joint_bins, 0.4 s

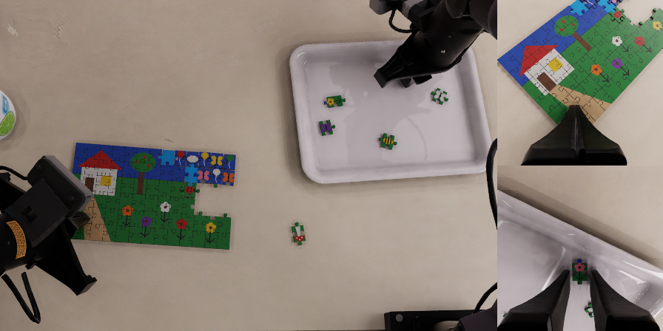R joints 3 124 -72 0 47 -31, 373 -291 16, -1 0 -100, 53 -85 0, 21. L joints -50 84 -8 1 -14 -1, 150 136 15, 33 -41 -85, -74 -67 3, 0. Camera -6 4 836, 28 -9 -96, 2 -100 9

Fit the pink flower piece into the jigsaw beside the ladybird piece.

127 127 130 129 126 125 17 128 128 128 128 128 128 0
